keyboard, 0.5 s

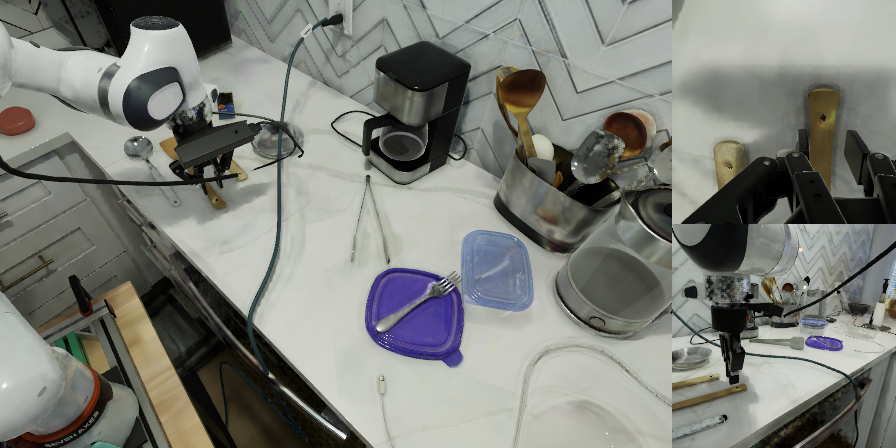R -269 609 612, 1 100 1, -81 1 -59, 30. Camera 654, 0 77 64, 100 0 0

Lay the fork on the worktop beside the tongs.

> d111 r41 s70 e29 x1
